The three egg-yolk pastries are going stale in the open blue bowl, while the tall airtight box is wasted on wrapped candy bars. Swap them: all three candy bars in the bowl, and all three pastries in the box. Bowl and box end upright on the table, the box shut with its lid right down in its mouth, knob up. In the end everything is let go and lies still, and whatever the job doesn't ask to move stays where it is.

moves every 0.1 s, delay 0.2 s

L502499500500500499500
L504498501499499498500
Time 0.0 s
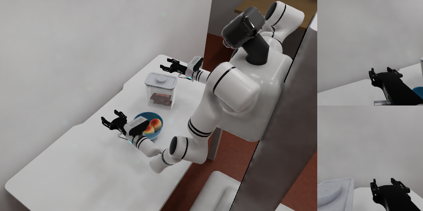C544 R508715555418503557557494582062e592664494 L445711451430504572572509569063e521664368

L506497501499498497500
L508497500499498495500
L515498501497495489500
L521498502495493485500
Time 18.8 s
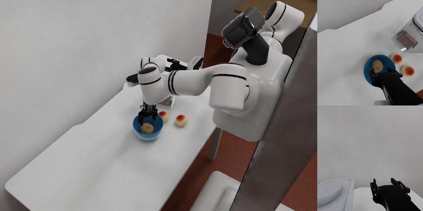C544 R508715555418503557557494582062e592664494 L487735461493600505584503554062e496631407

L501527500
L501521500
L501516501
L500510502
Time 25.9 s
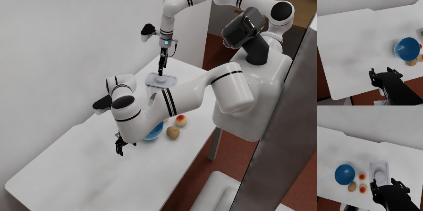C544 R505699515494600502529499596062e561598514 L468718406500600499569500573062e482617359

L497499497
hold
hold
L499499501
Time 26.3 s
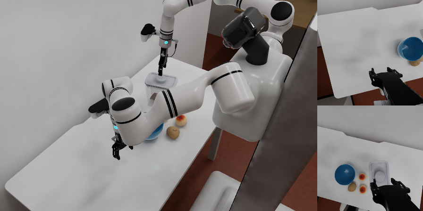C544 R505699515493600502529500596062e561599514 L466718405500600500568500573062e482617357

L499499501
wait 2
R499507500
R498514499
R497522499
R498526500
R500524501
R501519502
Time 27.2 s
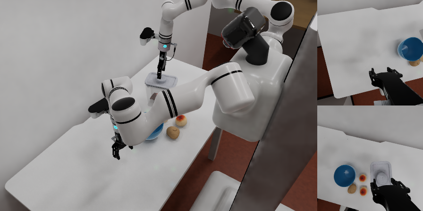C544 R503705513493600502528500596062e559603513 L466718405500600500568500573062e482617357

R501513503
R501509503
R501505503
R501503503
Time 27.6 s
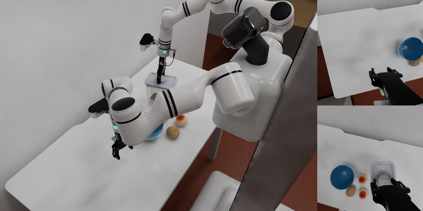C544 R503711513493600502528500596062e558607512 L466718405500600500568500573062e482617357

R501502503
R501502503
R501501502
hold
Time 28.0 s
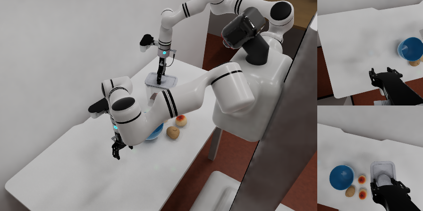C544 R504711514493600502529500596062e558607512 L466718405500600500568500573062e482617357

hold
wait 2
R500500500499501500460
R500500500499501500460
R500497500500500500460
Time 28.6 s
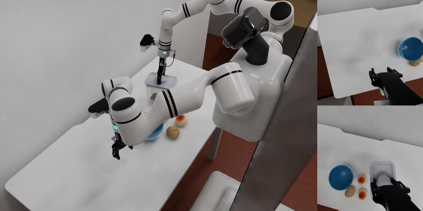C544 R504712514493600502529500596050e558607512 L466718405500600500568500573062e482617357

R500495500500500500460
R499488500500500500460
R498483500500500501460
R498475500
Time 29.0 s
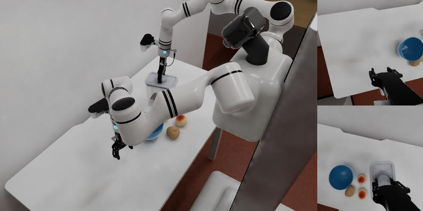C544 R504710514494600502529500596050e559606512 L466718405500600500568500573062e482617357

R499471501
R501473504
R504478506
R510484513
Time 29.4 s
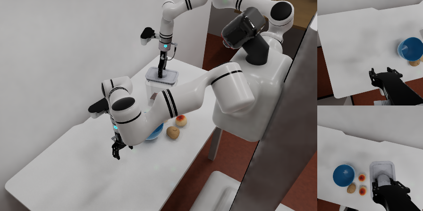C544 R505701515493600502529500596050e561600515 L466718405500600500568500573062e482617357

R514486518
R527495530
R536502539
R540515543
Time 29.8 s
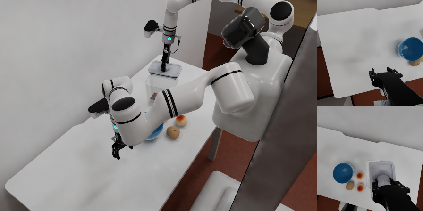C544 R511696522493600502527500596050e568597520 L466718405500600500568500573062e482617357

R538524541e533517522
R533537534e526528517
R529546529
R521553519
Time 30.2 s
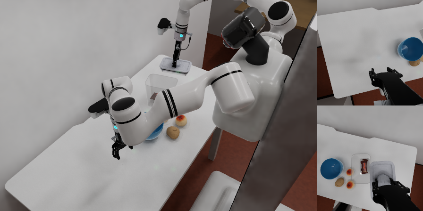C544 R526705538492600503528500596050e579601528 L466718405500600500568500573062e482617357

R514557512
R509555505
R505550500
R501539497
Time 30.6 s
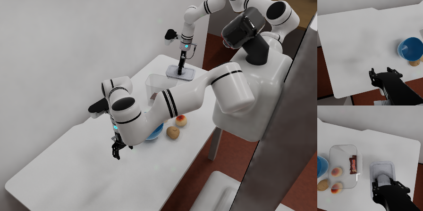C544 R532727545493600503529500596050e582615528 L466718405500600500568500573062e482617357

R500532496
R499523497
R499518497
R499511498
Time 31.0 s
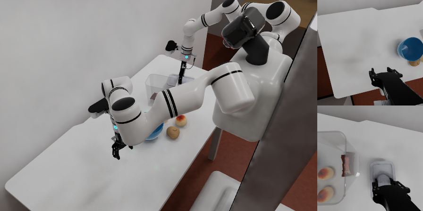C544 R533740545493600503528499596050e579626525 L466718405500600500568500573062e482617357

R499508498
R498504499
R498501499
hold
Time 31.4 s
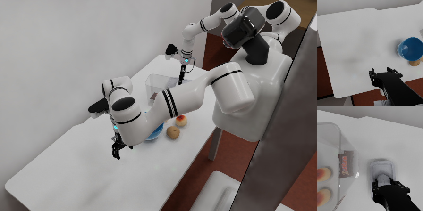C544 R533743545493600502528500596050e578629523 L466718405500600500568500573062e482617357

hold
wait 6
R500500500500501500514
R500500500500500500510
R500497500500500500508
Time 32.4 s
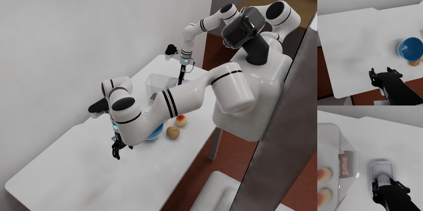C544 R533743544493600502530500596050e578629523 L466718405500600500568500573062e482617357

R500495500
R500488501
R501483502
R501471502
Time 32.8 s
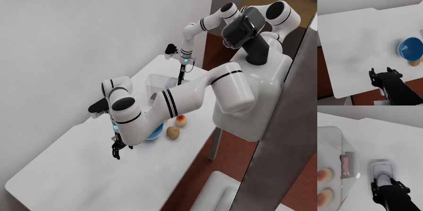C544 R532741544492600501530501595058e579626524 L466718405500600500568500573062e482617357

R501462502501499501500
R495448497502499504500
R491440492503500505500
R480444479504499506500
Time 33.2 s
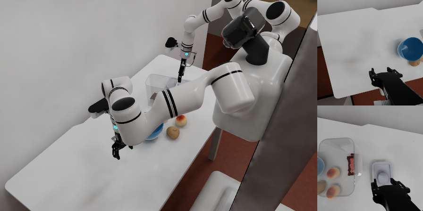C544 R531727541490600501530502595058e582615528 L466718405500600500568500573062e482617357

R473453470504499507500e503469501
R466471457503498507500e491485496
R464485455503498507500
R468498456502497505500
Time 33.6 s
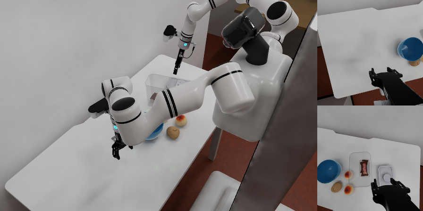C544 R521708529481598506532501595058e583603530 L466718405500600500568500573062e482617357

R472505463502497503500
R483508475
R489506483
R496504495
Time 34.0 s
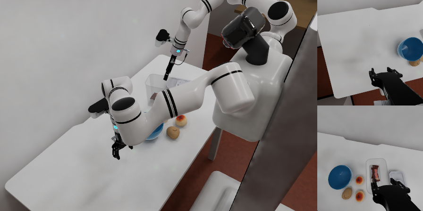C544 R509709514475597507529501596058e575602526 L466718405500600500568500573062e482617357

R500502499
R502501502
R502501502
R502501502
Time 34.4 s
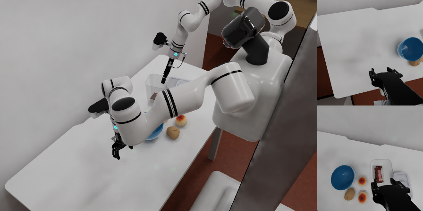C544 R508709512475597507529501596058e572603524 L466718405500600500568500573062e482617357

R502501502
hold
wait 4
R500506500500501502487
R499512500501501503487
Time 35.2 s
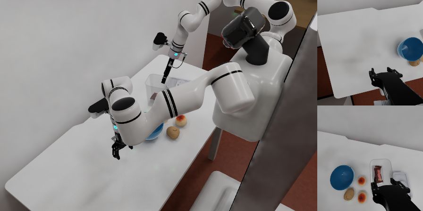C544 R508709513476597507529500596058e572604524 L466718405500600500568500573062e482617357

R500521500501500503492
R498527498501500504500
R498533499
R496535498
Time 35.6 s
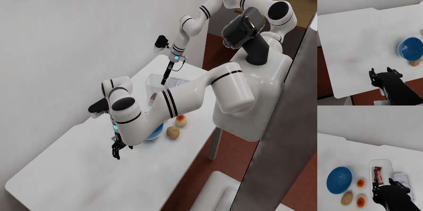C544 R508716514471595510531500595046e572608524 L466718405500600500568500573062e482617357

R495536499
R496536497
R497533498
R497531498
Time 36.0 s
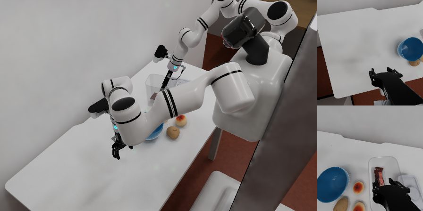C544 R506730514470595510531499595046e570618521 L466718405500600500568500573062e482617357

R497527498
R498525497
R498521497
R498519498
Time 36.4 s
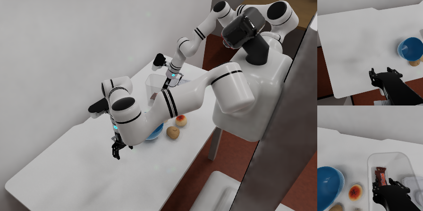C544 R504740515470595510530499595046e569627517 L466718405500600500568500573062e482617357

R498516498
R499514498
R499510498
R499507498
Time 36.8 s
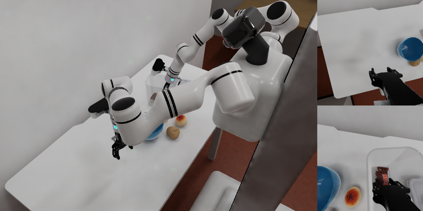C544 R503747515470595510530499595046e568632514 L466718405500600500568500573062e482617357

R499503499
hold
hold
hold
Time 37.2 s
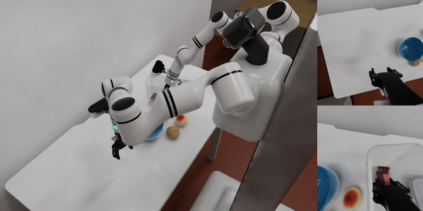C544 R504748515471595510530500595046e568634513 L466718405500600500568500573062e482617357

R499500499499500500460
R500500499499500500460
R500498500500501500464
R501496500500500500465
